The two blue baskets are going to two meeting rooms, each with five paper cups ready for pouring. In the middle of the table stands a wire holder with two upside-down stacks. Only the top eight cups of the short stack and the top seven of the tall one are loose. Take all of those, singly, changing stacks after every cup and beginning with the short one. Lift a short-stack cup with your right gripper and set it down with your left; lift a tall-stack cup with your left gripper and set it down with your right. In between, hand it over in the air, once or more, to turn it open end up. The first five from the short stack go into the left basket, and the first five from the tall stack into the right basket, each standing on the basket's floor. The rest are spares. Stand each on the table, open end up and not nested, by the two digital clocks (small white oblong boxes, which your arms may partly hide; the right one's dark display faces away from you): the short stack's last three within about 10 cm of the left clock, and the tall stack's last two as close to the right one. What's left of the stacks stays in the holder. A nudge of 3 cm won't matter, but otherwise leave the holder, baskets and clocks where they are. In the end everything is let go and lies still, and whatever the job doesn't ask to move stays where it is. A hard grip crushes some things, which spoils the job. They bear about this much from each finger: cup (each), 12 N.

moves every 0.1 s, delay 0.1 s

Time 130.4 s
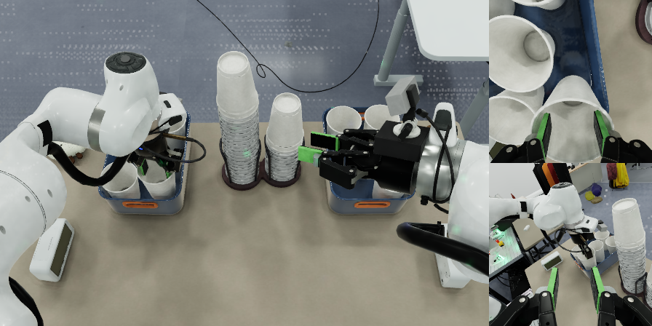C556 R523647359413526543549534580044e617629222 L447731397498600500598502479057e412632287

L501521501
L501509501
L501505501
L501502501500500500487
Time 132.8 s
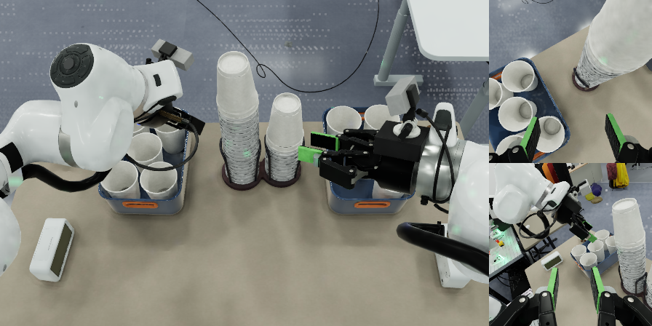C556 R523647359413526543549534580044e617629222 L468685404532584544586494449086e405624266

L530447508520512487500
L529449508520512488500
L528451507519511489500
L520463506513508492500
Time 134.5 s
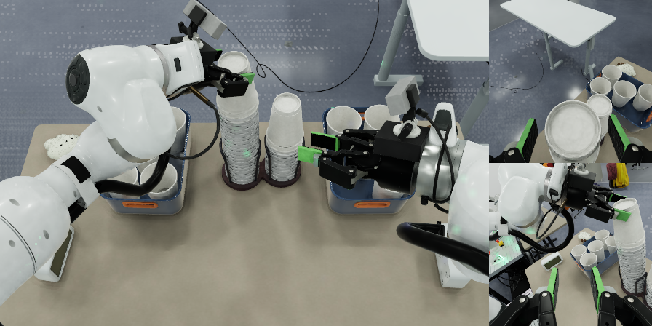C556 R523647359413526543549534580044e617629222 L496663420562550561570500429082e413627275

L501508501500500500491
L500512500
L500514500
L500510500
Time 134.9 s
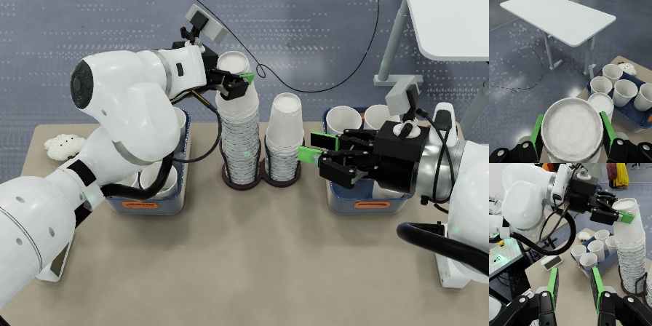C556 R523647359413526543549534580044e617629222 L496666420562550561570500429068e414628275

L500508500
L500496499
L500483499
L500460500
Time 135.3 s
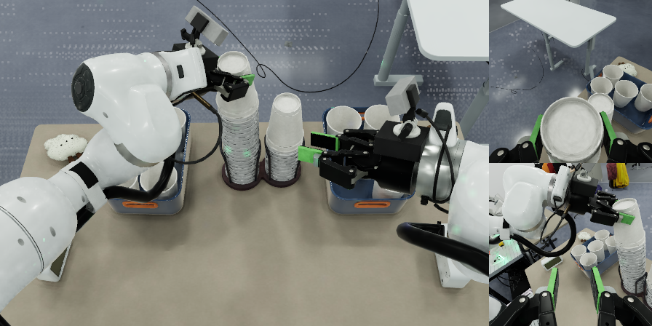C556 R523647359413526543549534580044e617629222 L496666420562550561570500429068e414628275

L499445500
L499443499
L500447498
L501460487
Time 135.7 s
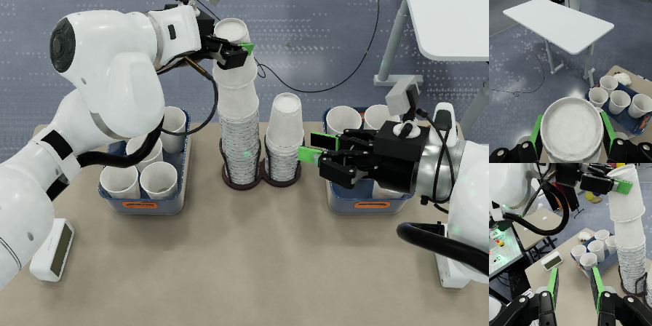C556 R523647359413526543549534580044e617629222 L496644420562550561570500429068e412627273

L501471476
L501490466490496492500
L501500464480492484500
L500507467477491482500
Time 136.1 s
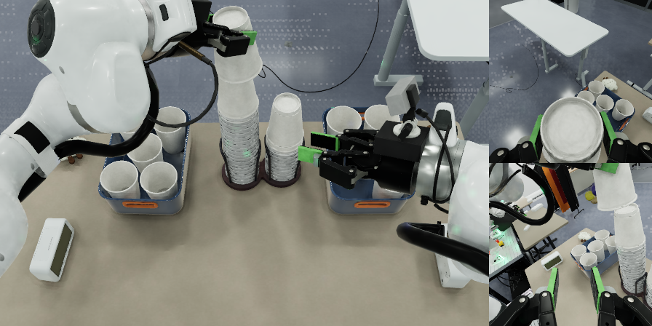C556 R523647359413526543549534580044e617629222 L497634409564551558573486433068e408625268

L501507470478491481500
L502511474478491481500
L501516478478491481500
L501517481478491481500
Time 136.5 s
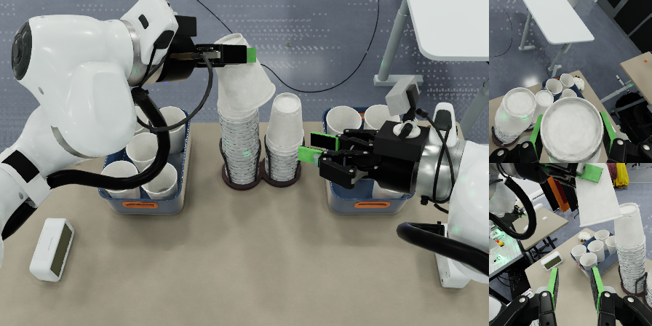C556 R523647359413526543549534580044e617629222 L497638398571550550571445455068e403623260

L501516481478492481500
L501516481478492481500
L500516481478491481500
L500516481478491481500
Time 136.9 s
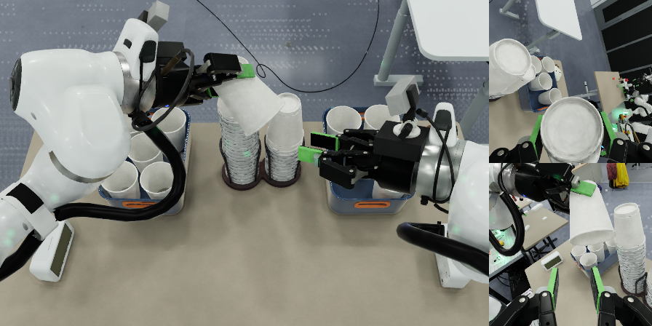C556 R523647359413526543549534580044e617629222 L498644391577545544557420483068e400623256

L501516481478491481500
L501516482478491480500
L501516482478491480500
L500515481479491481500
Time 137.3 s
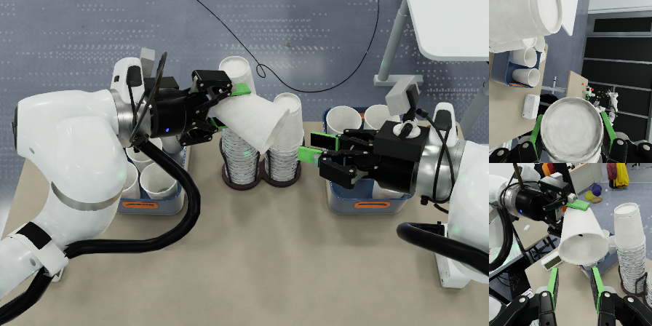C556 R523647359413526543549534580044e617629222 L499652383584535541527407524068e396623251

L500514482479491483500
L500510487485494487500
L500507492491496492500
L499502498496498496500
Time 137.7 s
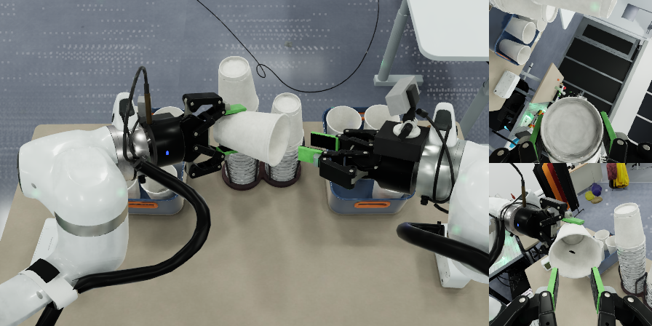C556 R523647359413526543549534580044e617629222 L499657377587527542503413550068e393623248

hold
hold
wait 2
R488506507501498501500
R476511514501496503500
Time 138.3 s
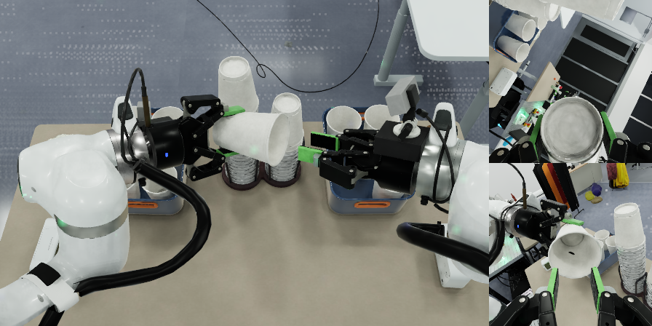C556 R523647359413526542549534581044e616629224 L499657376587526543500414552068e392623247

R468513519500497502500
R470508519
R482500509501501500513
R493500503501501501513
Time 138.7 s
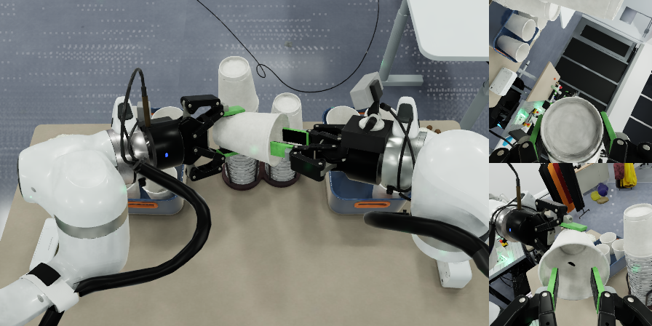C556 R511652365411524539546534582045e612625233 L499657376587526543500414552068e392623247

R497502503500500501511
R492503504
R487504506
R486504508
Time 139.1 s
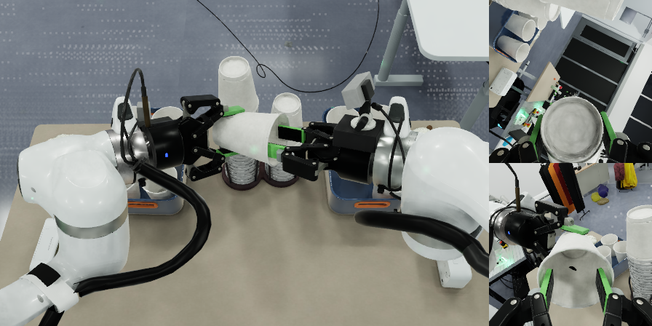C556 R509652366411523539545535582057e611624235 L499658376586526543500414552068e392623247

R490502505 L503499497
R494502502 L504498496
R497502500 L505498496
R497502500 L504499497
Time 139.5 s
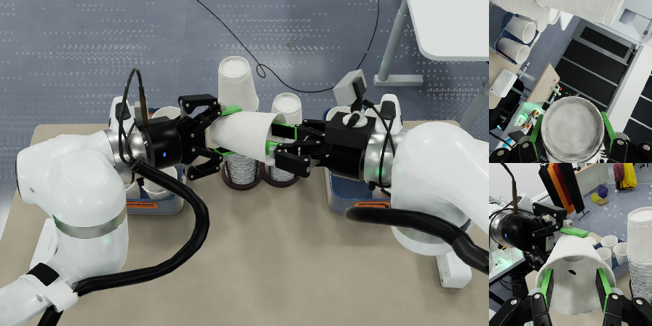C556 R507653368411523540546535582057e610624238 L498658377586526544500414552068e392623247

R497502500 L504499497
R497502500 L503499498
R497502500 L503499498
R497502500 L503499498
R497502500 L503499498
R497502500 L503499498
R497502500 L503499498
R497502500 L503499498
R497502500 L503499498
R497502500 L503499498
R498501500 L502499497500501500521
R500501499 L500498497500501500521
R515498494500500499500 L488495493500500500519
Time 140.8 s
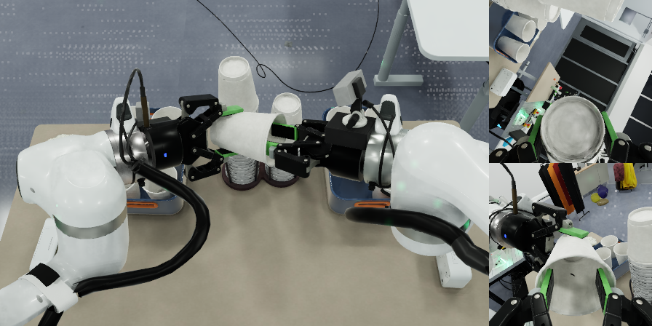C556 R506653367411523539545535582056e610624237 L499657375587526542500414552075e391623246

R532494489500500498500 L471495494500498500509
R540501491495496493500 L469496490
R536513498491493487500 L474497491
R533528516487491479500 L481499496501500502500
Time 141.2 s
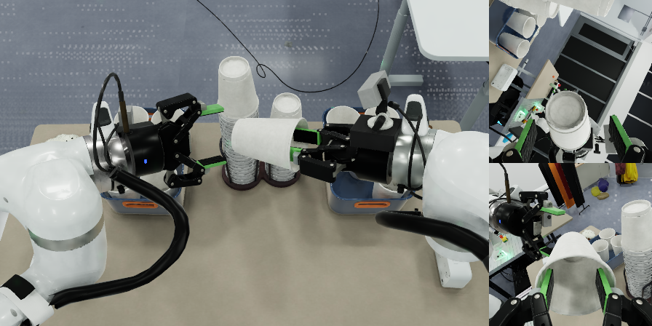C556 R517653364412531536545534582056e613625233 L491654371587525542499414551089e386624241

R532531522487491476500 L484498497502500502500
R533536526486494473500 L487499497510502506500
R534536526487497472500 L489499496517504509500
R534538526489502472500 L491498497523506511460
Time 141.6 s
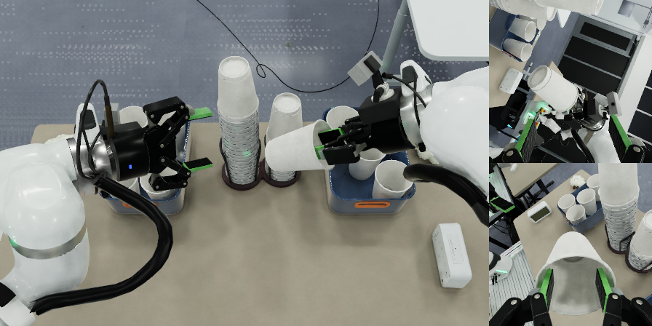C556 R531668373426565518549533581056e607623246 L487652368587525542506409541089e383625237

R535538528490506472500 L492499497526507513460
R535539528490511473500 L492499497527507513460
R534537527490514474500 L492498496527507513467
R533535526490517477500 L491498496528507513477
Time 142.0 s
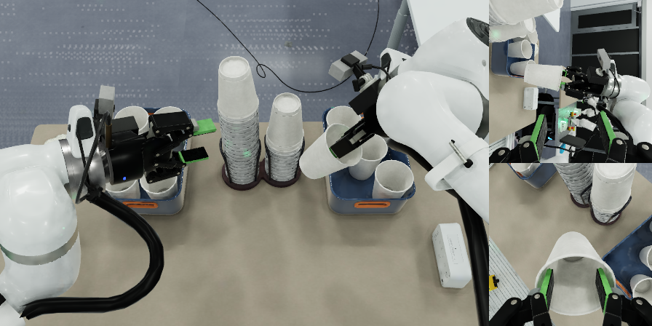C556 R544685384459591511568522570056e601623262 L486651366587525542527404502062e381626234

R532534524490519478500 L492498496528507514486
R530530523490520481500 L492499497527507513500
R527526522491521483500 L493499496527507513500
R520517515494516488500 L492499497527507513500
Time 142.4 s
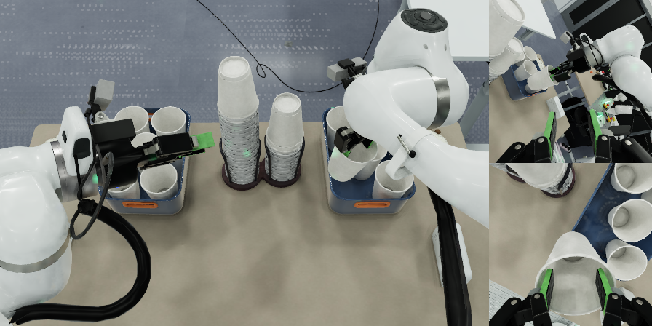C556 R556700394490599504589507546056e596627277 L484649363587525542543419460044e379627232

R514510510496511492500 L492498496527507513500
R506502503498505497500 L492498497526506513500
R505499501 L493499497526506512500
R503498501 L494500499519504509500
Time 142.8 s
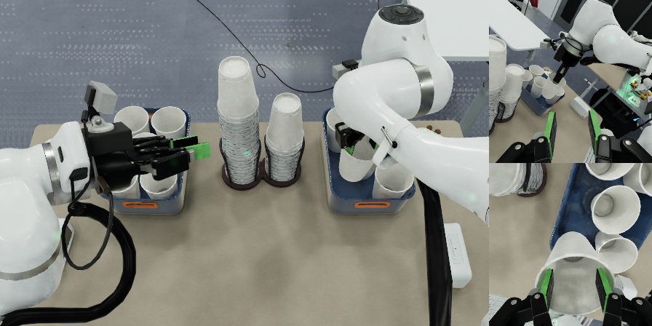C556 R560705397500600500594500534056e594630285 L483647360587525542549451427044e376628230

R503498500 L494500500512503506500
R503498500 L495501503506501503500
R502499500 L496501503
L496502504
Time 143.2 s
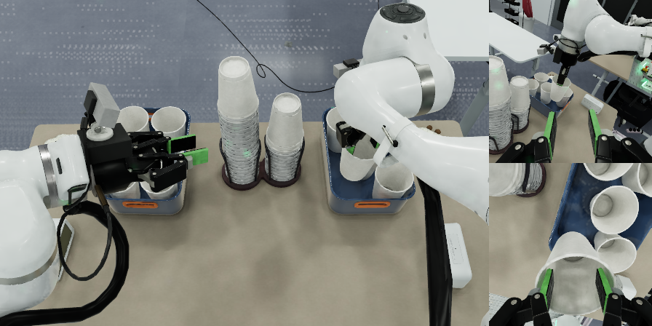C556 R561704398500600500594500534056e594630285 L482647359587525541548467419044e375629229

L496502504
L496502504
L498501502
hold
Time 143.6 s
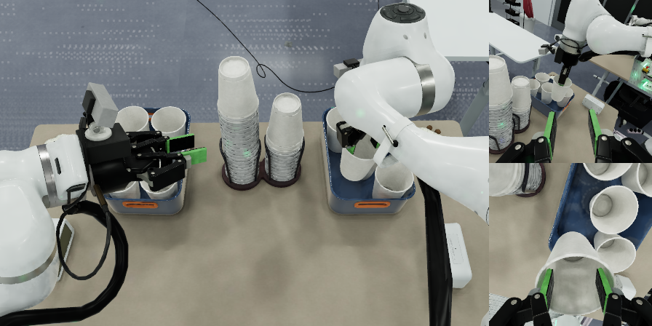C556 R561704398500600500594500534056e594630285 L481647359587525542548467419044e374629229

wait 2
R500516499500500499500
R500531499500500498500
R500550500500501498500
R499555502
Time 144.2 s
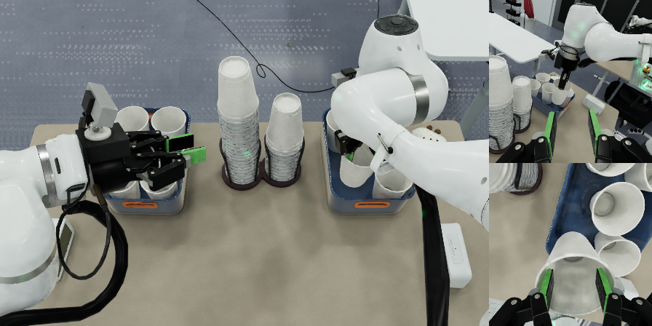C556 R561713397502600499594499534056e594630286 L481647360587525542549467419044e374629229

R500551502
R500544501
R500530500
R500521501
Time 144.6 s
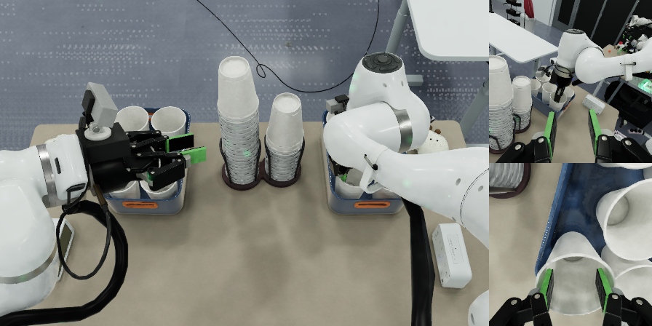C556 R561733397502600499594498534056e592632289 L481647360587525542549467419044e374629229

R499510501
R499505501
R500502501500500499488
R500501501500500499488
